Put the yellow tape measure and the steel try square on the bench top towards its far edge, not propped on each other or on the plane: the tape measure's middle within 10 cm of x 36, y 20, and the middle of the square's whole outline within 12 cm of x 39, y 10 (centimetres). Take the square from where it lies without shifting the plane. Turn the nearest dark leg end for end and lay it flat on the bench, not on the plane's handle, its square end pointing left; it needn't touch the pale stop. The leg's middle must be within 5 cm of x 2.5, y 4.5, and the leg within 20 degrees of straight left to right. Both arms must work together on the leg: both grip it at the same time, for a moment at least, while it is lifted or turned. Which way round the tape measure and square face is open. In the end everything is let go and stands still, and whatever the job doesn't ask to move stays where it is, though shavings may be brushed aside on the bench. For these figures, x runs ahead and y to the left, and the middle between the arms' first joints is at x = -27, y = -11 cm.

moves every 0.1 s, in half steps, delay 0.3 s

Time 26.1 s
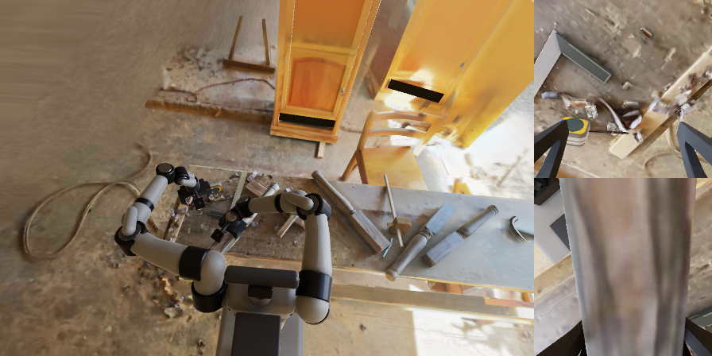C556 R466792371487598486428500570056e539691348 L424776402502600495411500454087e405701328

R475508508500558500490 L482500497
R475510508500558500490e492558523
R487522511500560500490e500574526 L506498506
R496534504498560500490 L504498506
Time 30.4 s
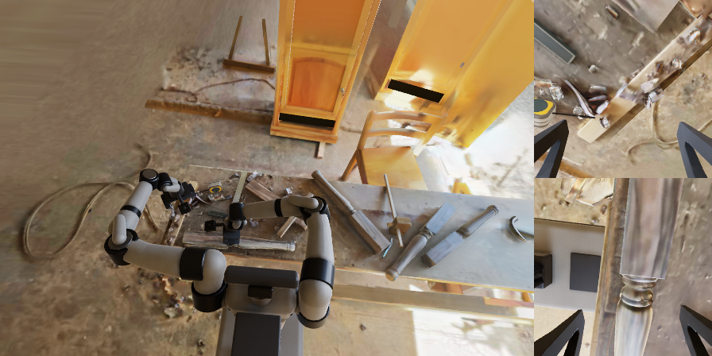C556 R475791369479598495478500598079e552699349 L414776399500600500414500450087e402698322

R587480505504474500500
R560488501502484498500
R526494502502492498500
R510500497
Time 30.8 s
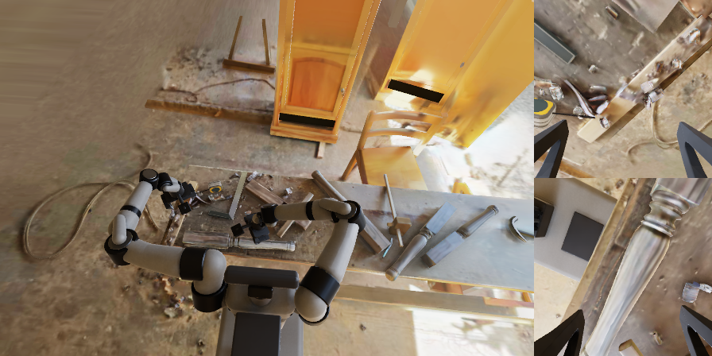C556 R496789368482598492457500590079e566689340 L414776399500600500414500450087e402698322

hold
hold
hold
hold
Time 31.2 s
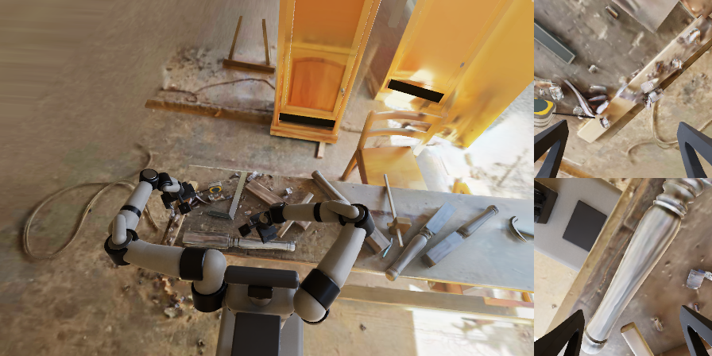C556 R499788368482598491454500589079e569686337 L414776399500600500414500450087e402698322

hold
hold
hold
hold
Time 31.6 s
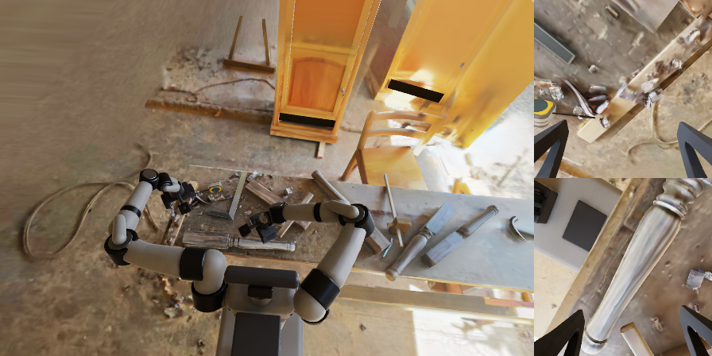C556 R499788368482598491454500589079e569686337 L414776399500600500414500450087e402698322

hold
hold
hold
hold
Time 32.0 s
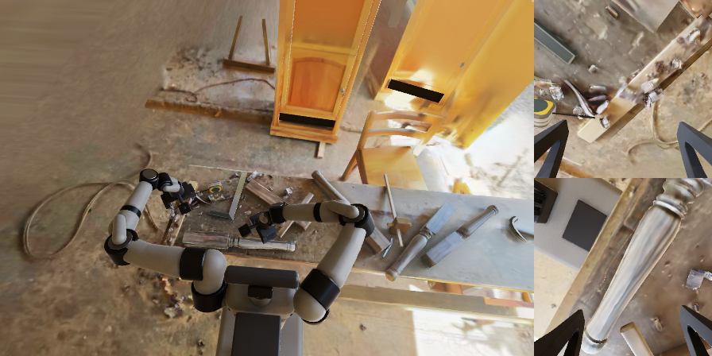C556 R499788368482598491454500589079e569686337 L414776399500600500414500450087e402698322

hold
hold
hold
hold
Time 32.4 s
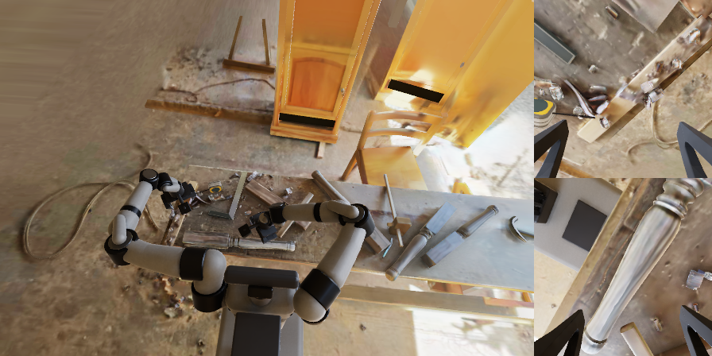C556 R499788368482598491454500589079e569686337 L414776399500600500414500450087e402698322

done
